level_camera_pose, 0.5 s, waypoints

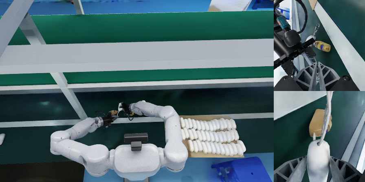R -144 1320 690, -72 62 33, -55 -79 28, 30. L -165 1288 594, 77 42 48, -22 88 -41, 2. Camera 1390, 0 83 55, 100 0 0
R464830422428562533445421528030 L459822399577542548478588459002

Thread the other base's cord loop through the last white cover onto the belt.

R463831427442572538431432523016 L456826404574551545465585461000
